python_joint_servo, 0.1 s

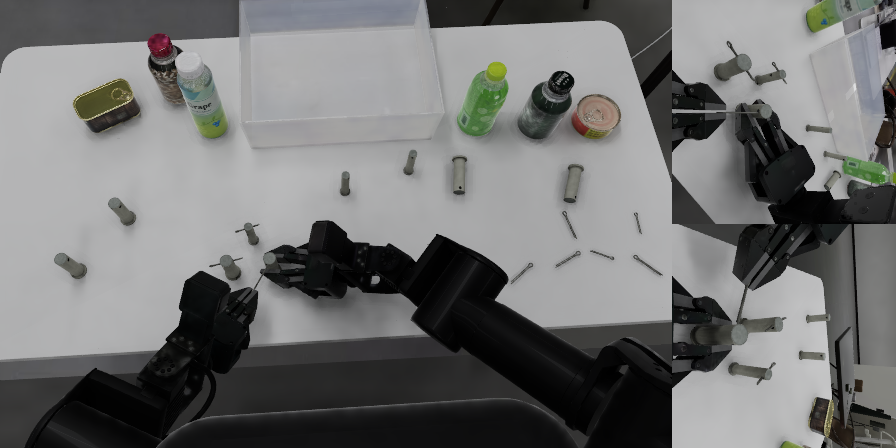R joints -30 -18 67 -64 -22 -5 30, 403 109 27, 16 89 -42, 98 -17 0, 20. L joints 28 22 -13 -128 8 42 -5, 340 142 58, 69 -34 -64, -44 -90 0, 3. Camera 143 11 846, 38 0 -93, 1 -100 0
right.servo_j([-0.530, -0.321, 1.162, -1.118, -0.391, -0.080, 0.517])
right.gripper.move(0.020)
left.servo_j([0.482, 0.375, -0.222, -2.233, 0.142, 0.737, -0.084])
left.gripper.move(0.003)

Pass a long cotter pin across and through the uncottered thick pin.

right.servo_j([-0.529, -0.321, 1.164, -1.119, -0.390, -0.079, 0.518])
right.gripper.move(0.000)
left.servo_j([0.473, 0.377, -0.224, -2.232, 0.142, 0.742, -0.083])
left.gripper.move(0.000)
